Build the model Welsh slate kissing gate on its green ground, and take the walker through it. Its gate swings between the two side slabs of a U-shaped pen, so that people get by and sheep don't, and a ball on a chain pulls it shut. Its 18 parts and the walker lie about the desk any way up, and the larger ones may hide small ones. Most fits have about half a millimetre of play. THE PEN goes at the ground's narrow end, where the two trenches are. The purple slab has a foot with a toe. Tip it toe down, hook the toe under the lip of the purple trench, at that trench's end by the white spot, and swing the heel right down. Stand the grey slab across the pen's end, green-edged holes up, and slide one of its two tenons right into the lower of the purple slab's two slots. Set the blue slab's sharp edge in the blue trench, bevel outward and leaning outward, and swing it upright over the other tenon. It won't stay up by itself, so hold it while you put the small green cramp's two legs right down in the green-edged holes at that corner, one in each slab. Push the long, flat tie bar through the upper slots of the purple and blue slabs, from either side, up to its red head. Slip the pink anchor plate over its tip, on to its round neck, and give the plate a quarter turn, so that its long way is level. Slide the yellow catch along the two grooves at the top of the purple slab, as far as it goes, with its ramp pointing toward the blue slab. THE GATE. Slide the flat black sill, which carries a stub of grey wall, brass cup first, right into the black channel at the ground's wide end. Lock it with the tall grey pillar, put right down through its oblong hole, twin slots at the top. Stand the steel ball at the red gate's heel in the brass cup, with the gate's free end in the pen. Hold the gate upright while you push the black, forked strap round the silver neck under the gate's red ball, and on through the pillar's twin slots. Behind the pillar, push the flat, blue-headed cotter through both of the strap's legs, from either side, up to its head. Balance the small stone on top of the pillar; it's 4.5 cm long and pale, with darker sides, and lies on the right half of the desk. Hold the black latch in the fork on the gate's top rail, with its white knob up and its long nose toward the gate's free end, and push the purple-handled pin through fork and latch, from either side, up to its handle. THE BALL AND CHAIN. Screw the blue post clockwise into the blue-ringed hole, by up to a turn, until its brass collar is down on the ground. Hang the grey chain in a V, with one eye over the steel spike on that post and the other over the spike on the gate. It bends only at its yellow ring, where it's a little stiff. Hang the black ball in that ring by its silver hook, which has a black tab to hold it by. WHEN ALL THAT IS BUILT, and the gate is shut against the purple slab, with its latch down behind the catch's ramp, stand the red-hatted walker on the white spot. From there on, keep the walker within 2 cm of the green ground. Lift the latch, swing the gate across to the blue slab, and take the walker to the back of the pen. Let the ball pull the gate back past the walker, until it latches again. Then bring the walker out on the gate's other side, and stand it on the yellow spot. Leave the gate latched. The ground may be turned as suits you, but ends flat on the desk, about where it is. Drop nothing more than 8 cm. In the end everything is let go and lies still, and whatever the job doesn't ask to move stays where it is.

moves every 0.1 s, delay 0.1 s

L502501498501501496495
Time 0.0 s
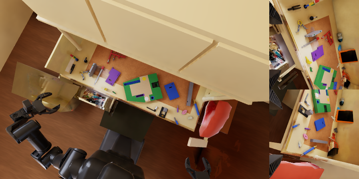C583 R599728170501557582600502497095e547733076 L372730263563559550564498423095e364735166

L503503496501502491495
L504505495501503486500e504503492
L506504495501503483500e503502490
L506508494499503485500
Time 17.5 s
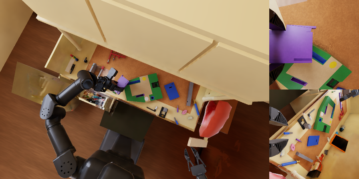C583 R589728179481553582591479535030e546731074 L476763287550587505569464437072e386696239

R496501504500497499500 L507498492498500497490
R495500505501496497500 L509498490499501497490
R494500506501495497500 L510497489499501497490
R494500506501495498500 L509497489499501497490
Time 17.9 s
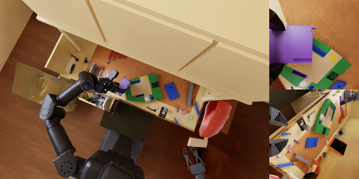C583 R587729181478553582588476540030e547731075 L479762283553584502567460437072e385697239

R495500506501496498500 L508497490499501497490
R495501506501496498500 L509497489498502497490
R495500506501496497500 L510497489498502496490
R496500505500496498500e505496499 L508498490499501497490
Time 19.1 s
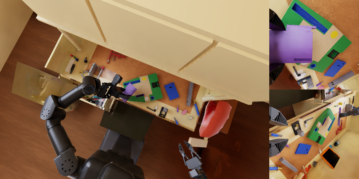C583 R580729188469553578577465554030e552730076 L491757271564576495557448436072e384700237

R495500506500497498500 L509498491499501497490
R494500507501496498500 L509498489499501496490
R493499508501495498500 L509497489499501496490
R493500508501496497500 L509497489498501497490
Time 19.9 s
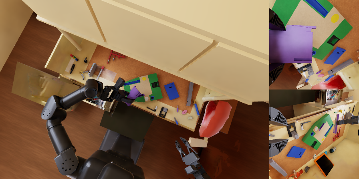C583 R574729194463554575567460562030e557729078 L499753264571570491549442435072e384702237

R494500507501496498500 L508497490498502497490
R493500508501495497500 L510496490498502496490
R493500509501496497500 L511496488498502495490
R492499509501496497500 L509497489498502495490
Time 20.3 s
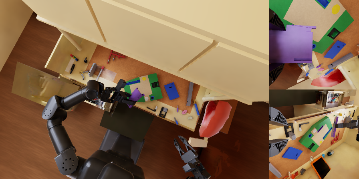C583 R572729197460555574562457566030e560728080 L502752260574566487545438436072e384703236

R491500509501495497500 L509497488498502495490
R491499509501495497500 L510497489498501496490e502510497
R492500508501495498500 L511497488498502496490e502511498
R492500509501495497500 L509497489498502495490
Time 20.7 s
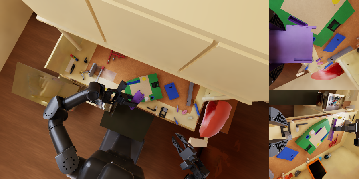C583 R568729200458555572556454569030e564727082 L506750256578561484539433436072e385706236

R491500511501495497500 L507498491498502495490
R490499511501494497500 L506499492498502495490
R490500510501494496500 L506498493498502495490
R491500511501494496500 L506498492498502495490
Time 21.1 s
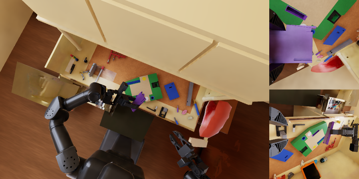C583 R564728204454556569548450572030e568726085 L509749253582554480532429437072e385708235

R491500510501495497500 L506498493498502496490
R491500510501495497500 L505499494499501497490
R490500510501494497500 L504499496499501497490
R491499511501494497500 L503500495499501497490
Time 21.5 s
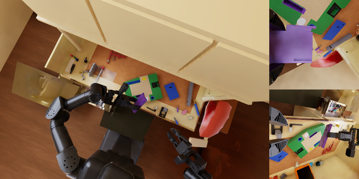C583 R560728208452558566540447575030e573724088 L511747250584550478527427437072e385709235

R491500511501495497500 L502500497499501498490
R490500511501495496500 L502500496499501498490
R491500510501495497500 L503500497499501498490
R491499510501494497500 L502500497
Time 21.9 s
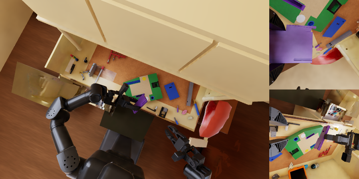C583 R556728212449559563531445577030e579721092 L512747249585547476523425438072e385710235

R491500510501494497500
R490499510501494497500
R490500510501494497500
R490500511501494496500
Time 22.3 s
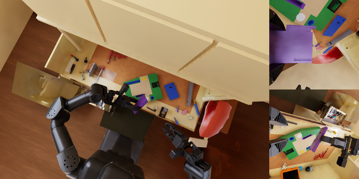C583 R552728216447560559522442579030e584717097 L513747249585546476523425438072e386711235

R492500509500495497500
R492499509500495497500
R491499510501495497500
R490499510501494497500
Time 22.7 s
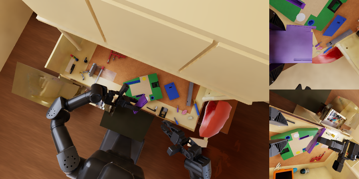C583 R548728220445562556513441579030e590711103 L513747249585546476523425438072e386711234

R490500510501494497500
R491500511501494496500
R493500508501495497500
R493499508501495497500
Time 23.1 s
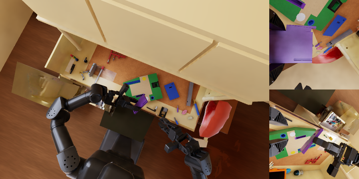C583 R543728224444564552504439579030e594705109 L513747248585546475523425438072e386711234

R492499510501494496500
R490498512501494496500
R490498512502494497500
R490498512502494497500
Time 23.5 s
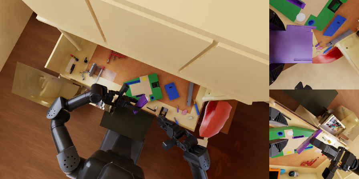C583 R540728228443567548494438578030e595708117 L513747249585546475523425438072e386711234

R494499507501496498500
R493498507501495498500
R492499509501494496500
R490499512502493496500
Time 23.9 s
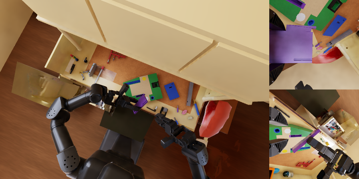C583 R537728231442569544485438577030e594713125 L513747249585546475523425438072e386711234

R490498512502493496500
R493499509501495498500
R492499509501494497500
R491500510501492495500
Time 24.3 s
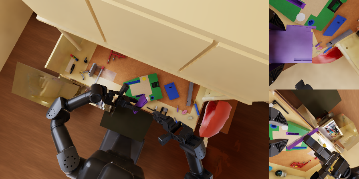C583 R533728235442571540475437574030e592716134 L513747249585546475523425438072e386711234

R489499511502491496500
R491499511502492496500
R491500511502492495500
R491499511502491495500
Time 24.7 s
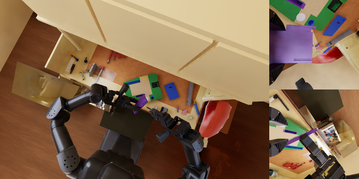C583 R529728239442574535462438568030e589718144 L513747249585546475523425438072e386711234

R491500510501491495500
R494500509501493496500
R494500508502493496500
R494501507502493496500e499490515
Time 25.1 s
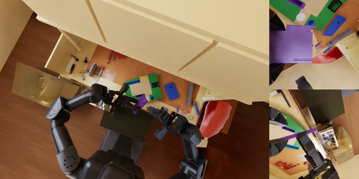C583 R526728242443577529449439561030e587718153 L513747249585546475523425438072e386711234

R494501506501493496500e500487515
R496501506501493496500
R496500505501495497500
R496501504500496497500
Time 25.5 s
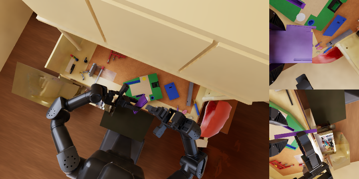C583 R523728244445579525440441555030e586714159 L513747249585546475523425438072e386711234

R497502503501495497500e501489509
R496502504501495497500e502488508
R499502503500496497500
R497502503501496497500
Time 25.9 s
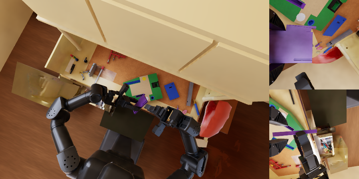C583 R522729246447581523434443550030e585711163 L513747249585546475523425438072e386711234

R497502503501496498500
R498501502500497499500
R499501502e503490502
R498501501e505489500
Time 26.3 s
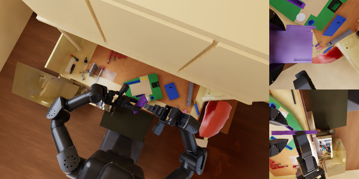C583 R521730246447582521431444546030e584710165 L513747249585546475523425438072e386711234

R501502501500500498500
R499502501
R499501501
R498502501500499500500
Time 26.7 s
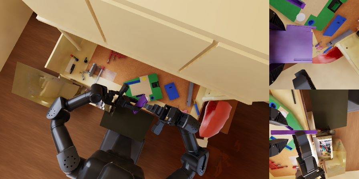C583 R520730247448583520430445546030e585708166 L513747249585546475523425438072e386711234

R498502501
R498502502500499499500e501494502
R498502502e502493502
R499502501
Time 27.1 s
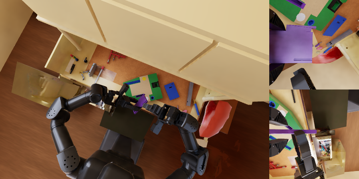C583 R519731247448583520429445545030e585707166 L513747249585546475523425438072e386711234

R500502501
R499501501501499500500
R500501501
hold
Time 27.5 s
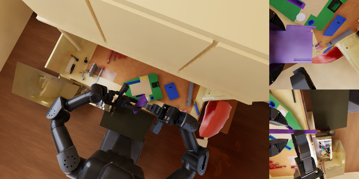C583 R519732247448583520429445544030e585707167 L513747249585546475523425438072e386711234

hold
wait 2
R497505501
R494510502
R492514502
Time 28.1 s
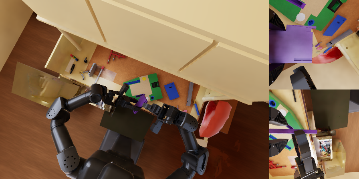C583 R518733248448583520429445544030e585707167 L513747249585546475523425438072e386711234

R493513502
R493512501
R494511501
R494511501
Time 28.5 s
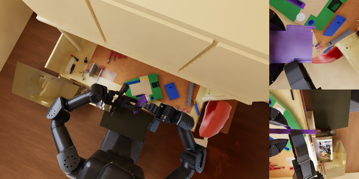C583 R516738249448583520429445544030e583709168 L513747249585546475523425438072e386711234

R494510501
R495509501
R496508501
R497506501
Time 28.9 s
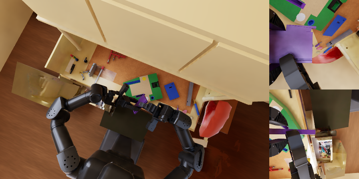C583 R513741250448583520429445544030e582711168 L513747249585546475523425438072e386711234

R497506501500501501500
R497506501
R497506500
R497504500
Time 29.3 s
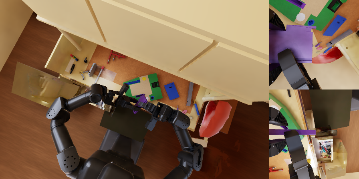C583 R512744250448583521430445544030e582712168 L513747249585546475523425438072e386711234

R497505500
R497504500
R497504500
R498504500
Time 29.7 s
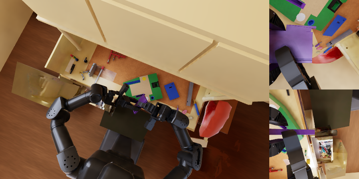C583 R511745250448583521429445544030e581713168 L513747249585546475523425438072e386711234

R498504500
R499503500
R499503500
R499503500
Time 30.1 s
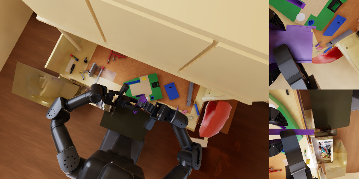C583 R511746250448583521429444544030e581713168 L513747249585546475523425438072e386711234

R498503500
R498503500
R498503500
R499503501
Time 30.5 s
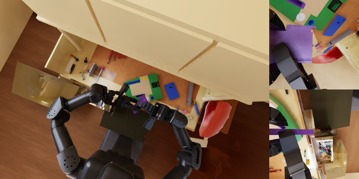C583 R510747251448583521429445544030e581714168 L513747249585546475523425438072e386711234

R499503501
R499503500
R498503500
R498502500500499501470
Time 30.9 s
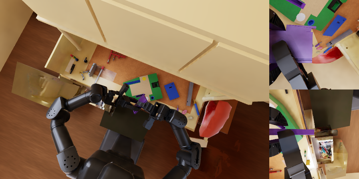C583 R510748251448583521430445544030e580714169 L513747249585546475523425438072e386711234

R499501499500500501470
R500501499499500500479
R500501499500500500488
R500501499500500500488
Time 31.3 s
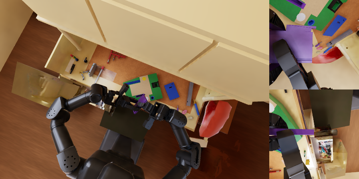C583 R509748251447582521430444544012e580714169 L513747248585546475523425438072e385711234

R500500500500500500488
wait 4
L500500501500500500514
L500500501500500500513
L500500500500500500511
L500501500500500500505
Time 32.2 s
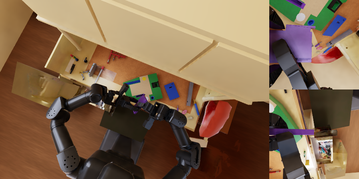C583 R509748251447583520429444544012e580714169 L513747249585546475523425438081e385711234

hold
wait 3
L496498501
L492496501
L491496503
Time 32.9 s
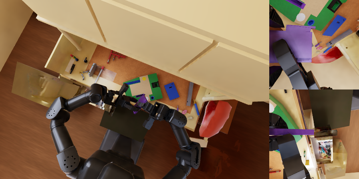C583 R509748251447583520430444544012e580714169 L512747249585546475523425438084e385710234

L495497502
L495496502
L494496502
L494495502
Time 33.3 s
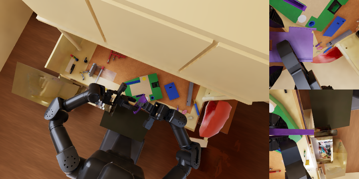C583 R509748251447583520430444544012e580714169 L509746250585546475523425438084e383709234

L494496501
L494496502
L495497502
L496496501
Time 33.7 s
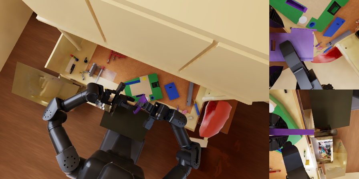C583 R509748251447583520430444544012e580714169 L507745250585546476523425438084e382708233

L496497501
L496497501
L497498501
L498497501
